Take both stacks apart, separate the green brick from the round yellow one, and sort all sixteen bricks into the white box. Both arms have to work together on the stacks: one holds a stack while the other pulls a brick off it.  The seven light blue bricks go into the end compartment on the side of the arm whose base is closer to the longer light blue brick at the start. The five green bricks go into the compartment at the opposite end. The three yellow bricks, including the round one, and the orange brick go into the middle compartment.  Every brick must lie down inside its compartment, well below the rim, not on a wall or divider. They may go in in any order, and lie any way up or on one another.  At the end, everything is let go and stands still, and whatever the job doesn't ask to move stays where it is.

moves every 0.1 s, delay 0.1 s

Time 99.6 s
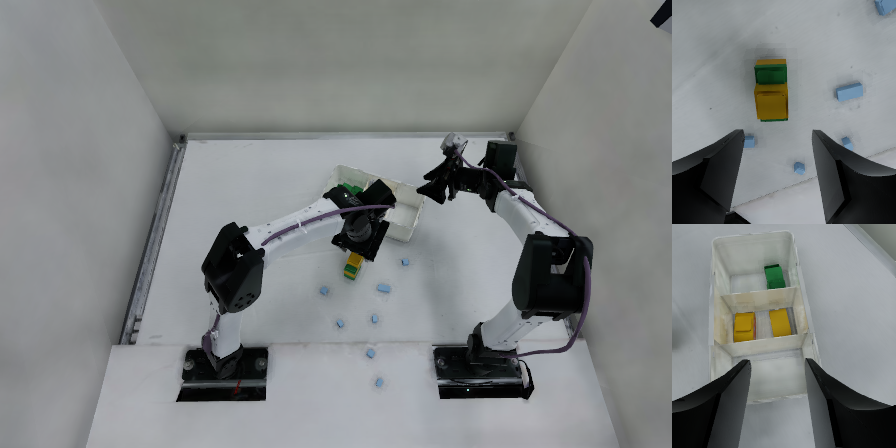C559 R557693396416529546546493588044 L513710358515594530587501451058

R501504500 L498508505502498501500
R502502500 L499508504
R502502500 L499508504
R502502500 L498508503
R502501500 L498508503
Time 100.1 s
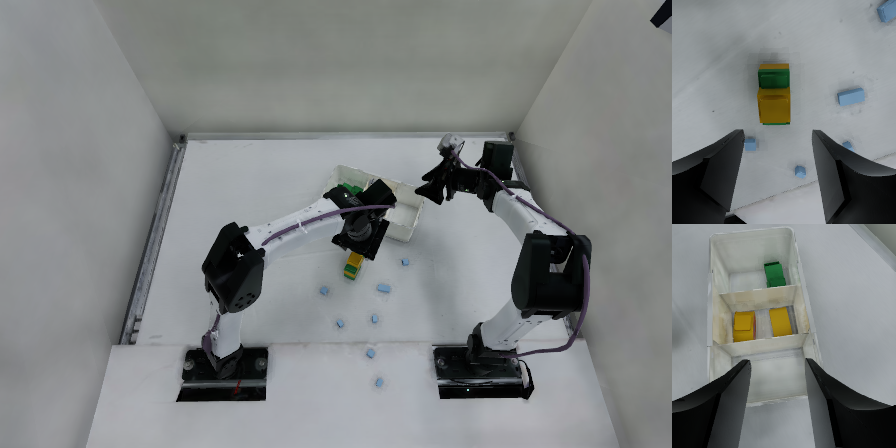C559 R556694396417530546547494588044 L513710359515594531587502451058

R502501500 L498508503
R502501499 L497508503
R502501499 L497508503
R502501499 L498508503
R502501500 L497508503
R502501500 L498508502
R502501500 L501517506503498500500
L504526510505497498500
L502534508504498499500
L500536506502498500500
L499531504
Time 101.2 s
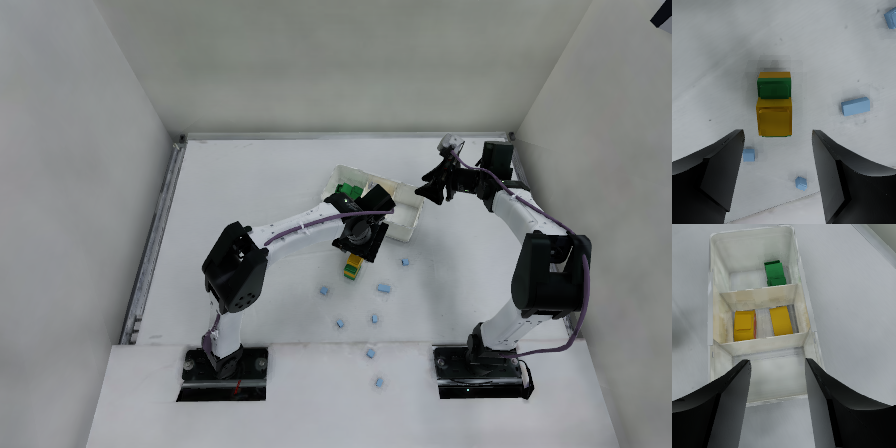C559 R556694396417530546547494588044 L513716359515593533588503452058

L497527502500498501500
L496519501
R500498501 L496511502
R500498501 L497508502
R500498501 L496508501
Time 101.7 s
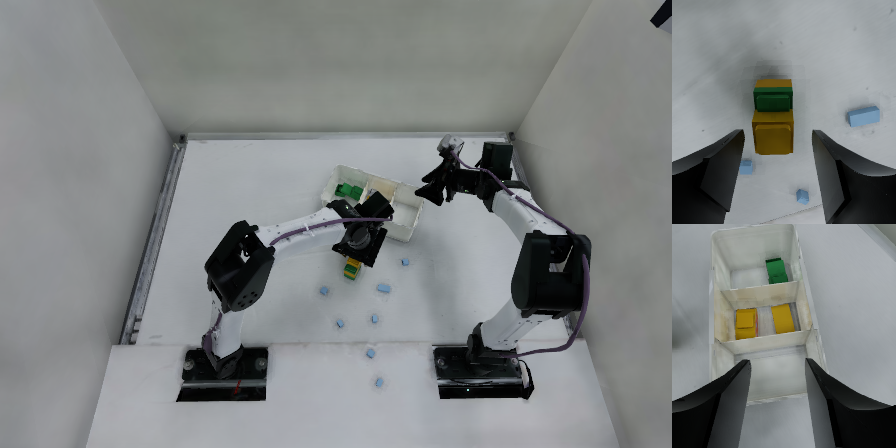C559 R556695395417531546547495588044 L513721359515593532588503452058

R500498501 L496508501
R500498501 L496508501
R500498501 L496508501
R500498501 L496508501
R500498501 L496508501
R500498501 L496507501
R500498501 L497504502
R500498501 L499502503
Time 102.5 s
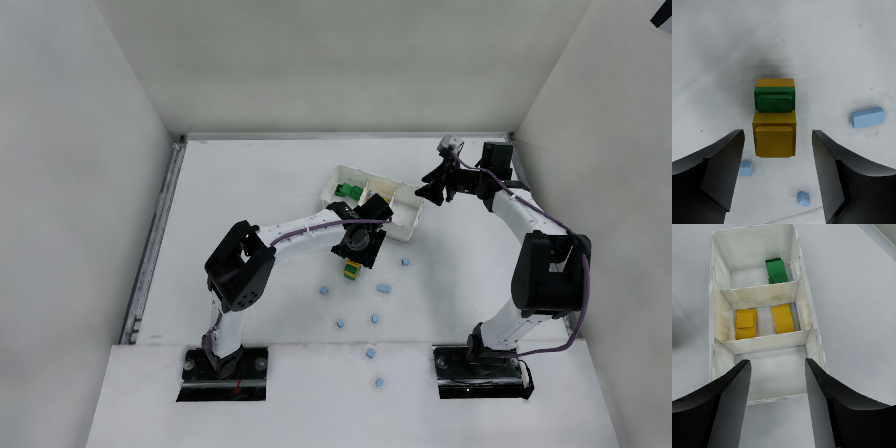C559 R556695395417531546547495588044 L512723359514594532588503453058

R500498501 L499501503
R500498501 L499501502
R500498501
R500498501
R500498501
R500498501
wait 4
R500499501501500500524 L499501499499501501460
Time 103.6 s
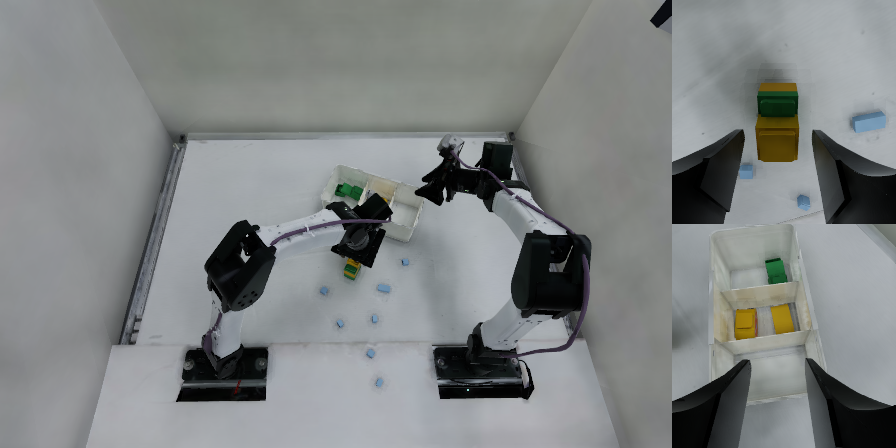C559 R556694396417531546547495588044 L512723360514593533589503454058

R500499500501500500524 L499500499500500501460
R500499501501500500518 L499500499500500501460
L499499499500500501470
L499499499500501501470
L500499499500501501470
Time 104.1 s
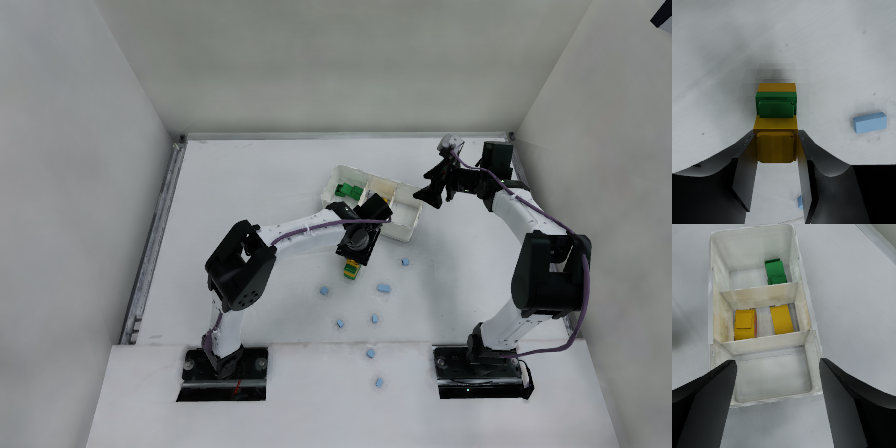C559 R556694396417531546547495588067 L512723360514593533589503454031

hold
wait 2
L497500497499501502490
L495501495498501503490
L496481496497499500490
L497462497496498497490
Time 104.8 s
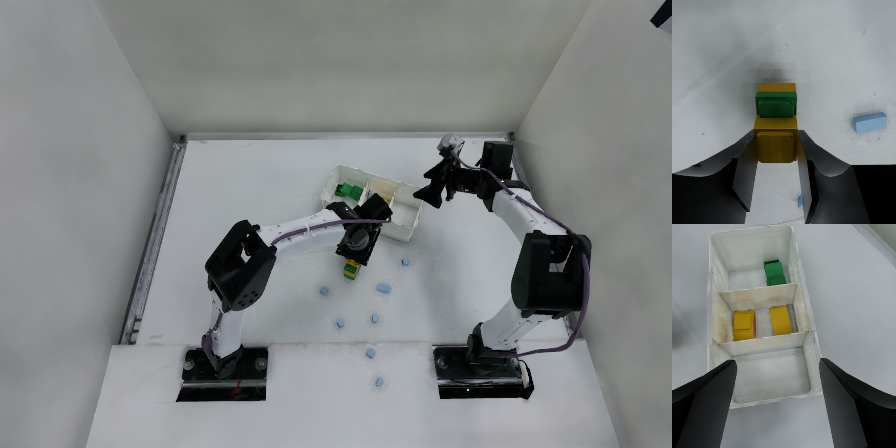C559 R556694396417531546547494588067 L512723360513593533589504454031

R500498500498502501500 L507449501493494480490
R500497502496503503500 L519442507492490463490
R489484497490507512500 L516433510489485447490
R478470491483511520500 L515423513490483437490
R464462482472512532500 L509417515491484433490
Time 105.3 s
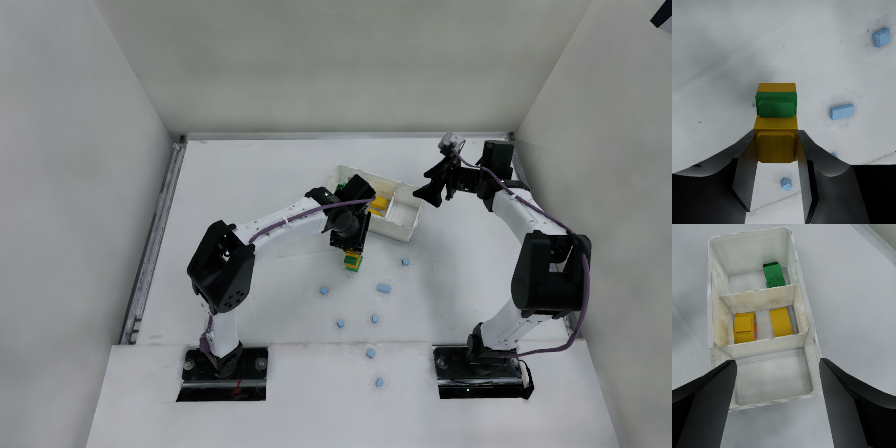C559 R556693397417529548550499587067 L509712363531591528592479467031

R452458472464512541500 L506413516494487431490
R451462469456508547500 L499410511496494431490
R453466469452505549500 L493407507500500431490
R455475472447501550500 L483409501503507434490
R456481472444498551500 L474412495506513438490
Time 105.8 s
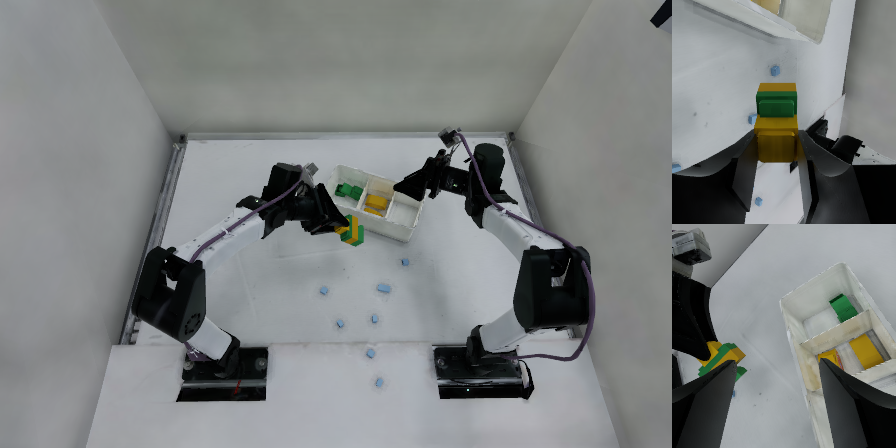C559 R540682388414512549548552571067 L500696370576555536560420496031

R455482472443495551500 L467433499505515450490
R456485474442493552500 L463452503503516462490
R454494476444492546500 L469468507503513476490
R452499478449492540500 L475482508502509486490
R455505483464494526500 L488487500503507493490
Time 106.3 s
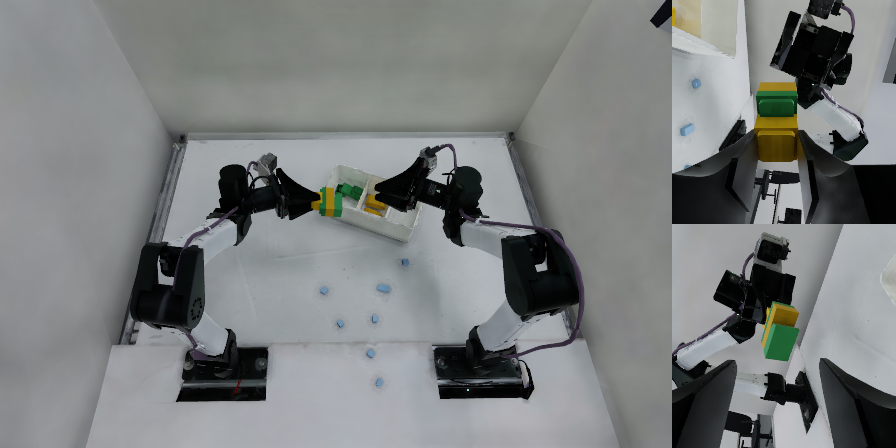C559 R524680379409496542509596527067 L486685378592514537514401501031

R462509489479497512500 L496487496505505497490
R480504494491500504500 L505489496505504499490
R492502496496500501500 L509491497504502500490
R498503500497501501500 L509491497504502500490
R500503500497501500500 L507491498504502500490
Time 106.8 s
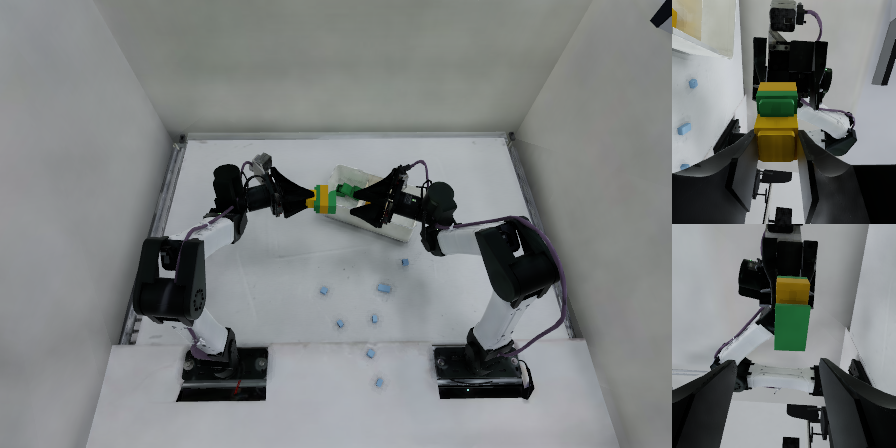C559 R513682374407493536495600505067 L484685380592512537512401503031

R500503500497501500500 L506490497504503500490
R500503500 L505490496504503499490
R500503500 L505490496504503499490
R500503500 L505489496504503499490
R500503500 L505489495505504499490
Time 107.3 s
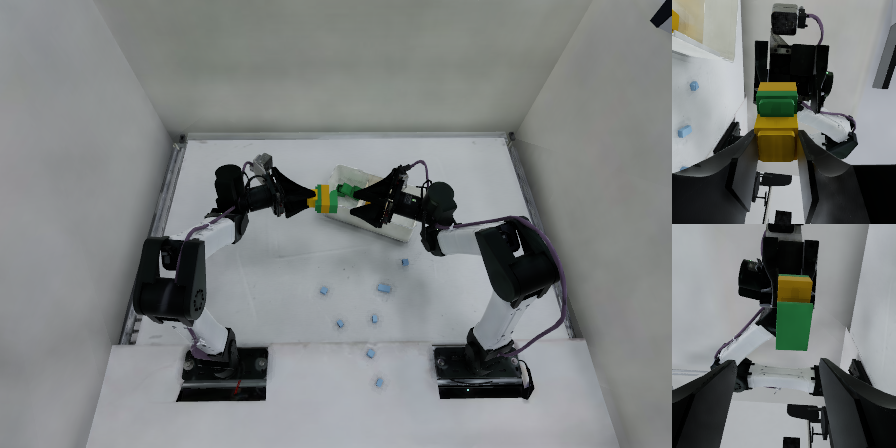C559 R513682374407493536495600505067 L484685380592513538512401504031

R500503500 L505489495505504499490
R500503500 L505489495505504499490
R500503499 L505489495505504499490
R500503499 L505489495505504499490
R499503499 L505489495505504499490
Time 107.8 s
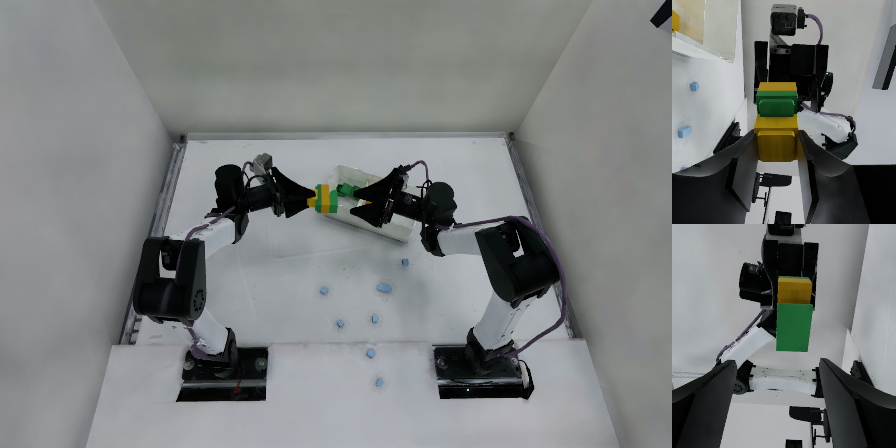C559 R513682375407493537494600503067 L484686380591513538512401504031

R499503499 L504489495505504499490
R499503498 L503489496504503499490
R500502499 L502490497504503499490
R500502499 L501490498504502499490
R500502499 L501490498504502499490
R500502499 L501491498504502499490
R500502499 L501491497504502499490
R500502499 L501491497504502499490
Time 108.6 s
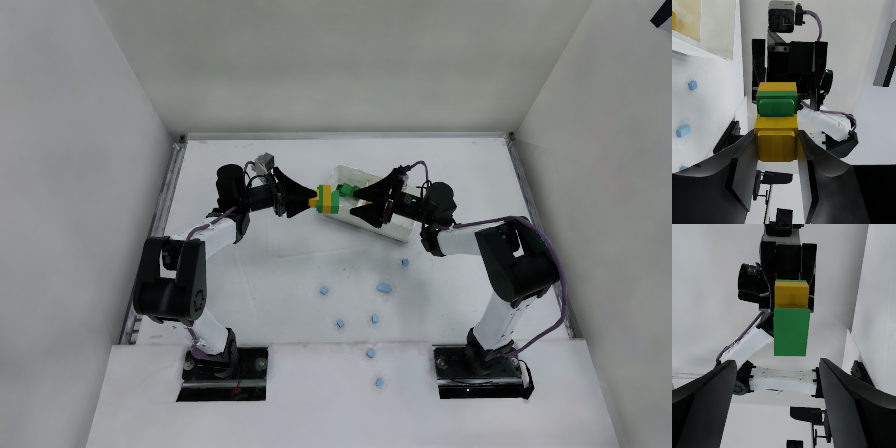C559 R513682375407494537494600503067 L485685380592512537512401503031

R500502499 L501491497503502499490
R500502499 L501492497503502499490
L501492497503502499490
L501492497503502499490
L501492497503502499490
L501492497503502500490
L501492497503502500490
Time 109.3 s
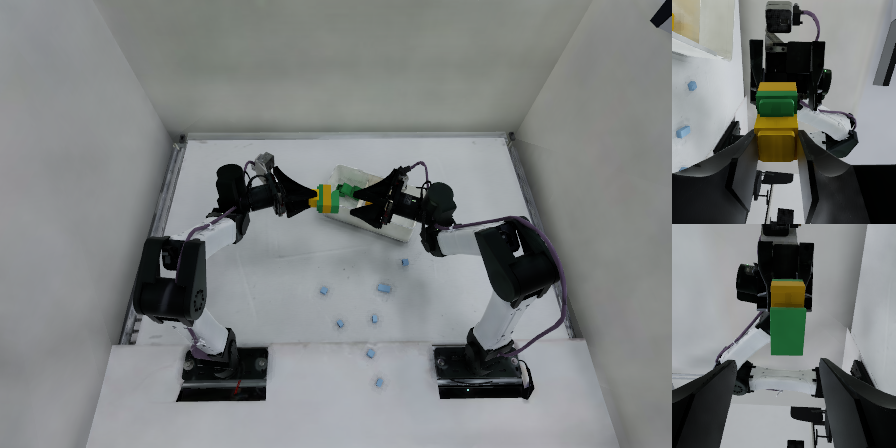C559 R513683375407494537495600502067 L485685380592512537512401502031

L500493498503502500490
L500494498
L500495498
L500496498
L500496498
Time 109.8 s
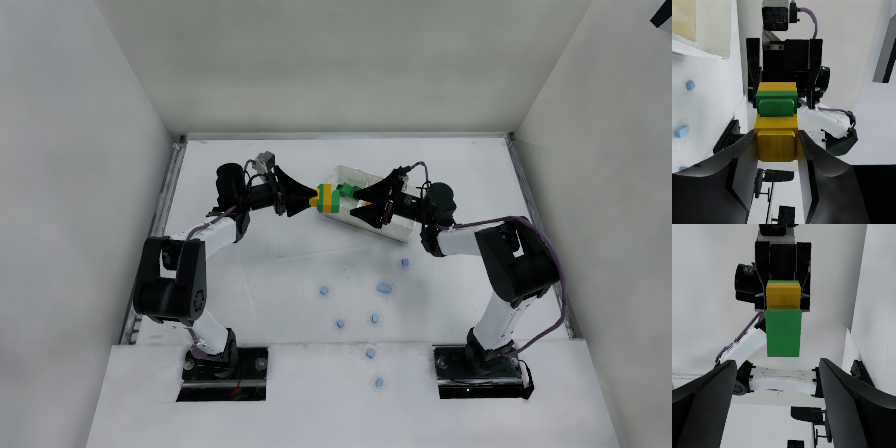C559 R513683374407494537495600502067 L485684380593511536511401501031

L500496498
L500496498
L500496498
L500496499
L500496499
L500497499
L499498499
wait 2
R491499508501503499500
R482498517501506498500
R474497516502506498500
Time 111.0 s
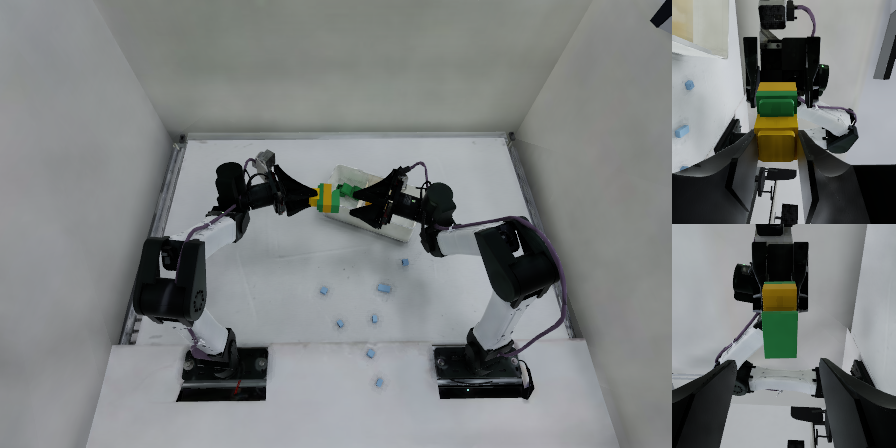C559 R512683374407495537495600502067 L486683380593511536511401499031

R471495516504505498500
R476495511504503499500
R481495509504502499500
R489494508501501501500
R494493507499501502500
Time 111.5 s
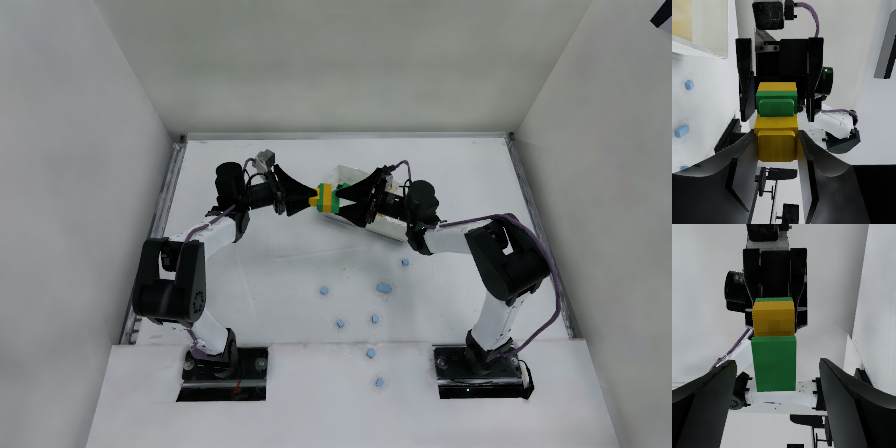C559 R502682375408496538496600502067 L486683379593511535512401499031

R499497504
R501500500
hold
hold
R501498502
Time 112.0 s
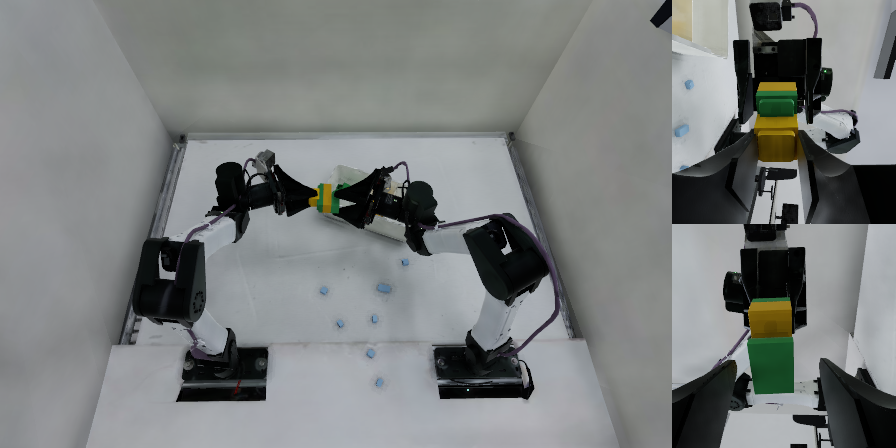C559 R502683375408496538496600500067 L486683379593511535512401499031

R501496503
R500497502
R500498502
R500499502
R500499502
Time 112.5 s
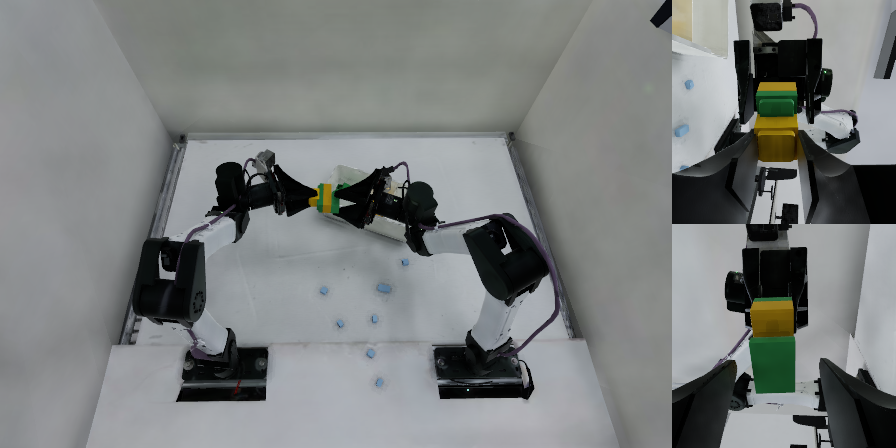C559 R502683375408495538495600501067 L486683379593511535512401499031

R500499502
R500499502
R500499502
R500499502
hold
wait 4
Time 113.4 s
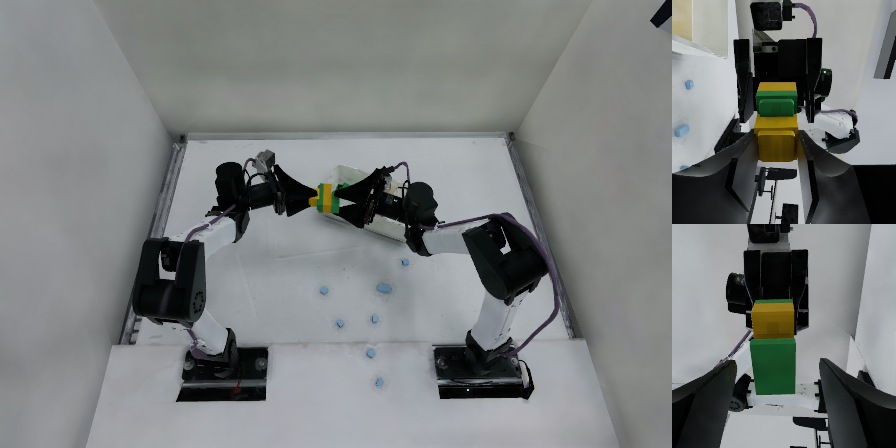C559 R502683375408495539495600501067 L486683379593511535512401499032

R500499500500499500460
R500499500500499500460
R500499500500499500460
R500500500500499500468
R500500500500499500469
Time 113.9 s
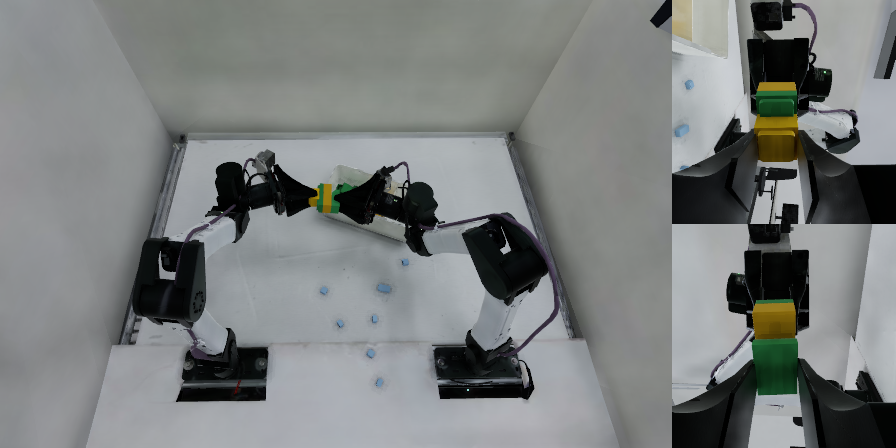C559 R502683375408494539494600501031 L485683379593511535512401499032

R500500500500499500469
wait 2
R500506500499499497490
R499513500497499495490
R503513499498497487490
R506513498500496480490
R508508496501495476490
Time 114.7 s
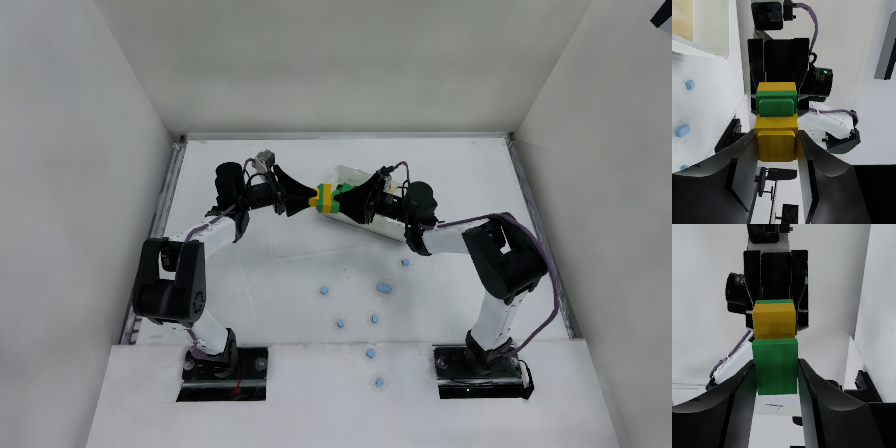C559 R502683376408497538497600501031 L485683380593511536512401500032

R508503492501495476490
R509496491502495482490
R510489490503495489490
R519495487503495494490
R527501484502494497490
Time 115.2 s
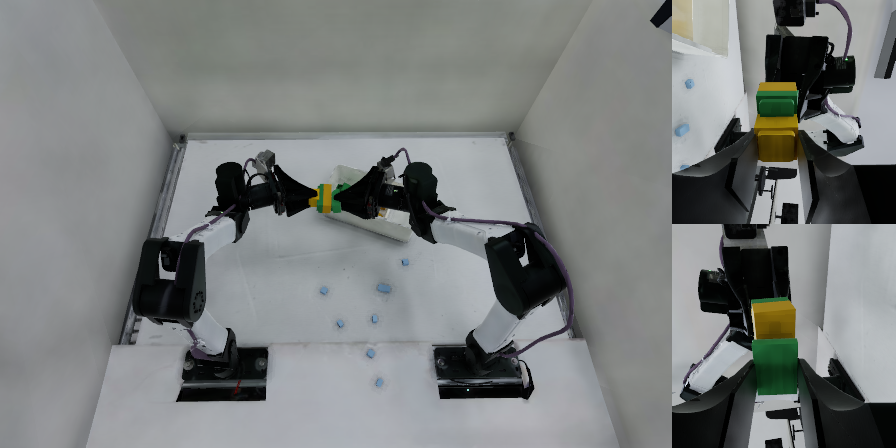C559 R503681375407514535516599503031 L486683379593511535512401499032

R535502487502496498490
R539502489501498499490
R528499491
R516497493502499499490
R502500495500500500490
